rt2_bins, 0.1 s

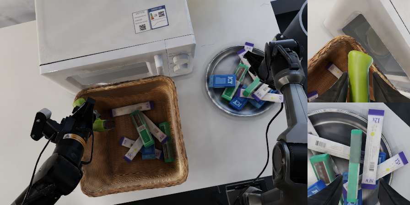R 350 -403 104, 1 -15 -99, -81 -58 8, 46. L 309 116 256, 67 -3 -74, 57 -62 54, 31. Camera 158 -104 889, 22 6 -97, -16 -98 -10

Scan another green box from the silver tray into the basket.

0 128 129 123 127 131 128 152 128 128 128 128 128 128 255
